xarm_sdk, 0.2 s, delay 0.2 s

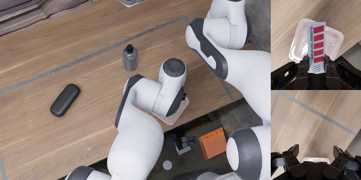R 502 -440 252, 0 0 -100, -90 -45 0, 76. L 398 -236 133, -2 -4 -100, -65 -76 5, 26. Camera 152 20 1273, 28 -13 -95, -41 -91 0
right.set_servo_cartesian([502.2, -440.4, 251.6, 179.8, -0.1, -63.6])
right.set_gripper_position(755)
left.set_servo_cartesian([398.5, -235.9, 132.5, 177.4, -0.4, -40.8])
left.set_gripper_position(259)

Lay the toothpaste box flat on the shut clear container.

right.set_servo_cartesian([502.1, -440.3, 251.7, 179.8, -0.1, -63.6])
left.set_servo_cartesian([402.3, -243.4, 116.5, 179.9, 0.2, -39.6])
left.set_gripper_position(3)
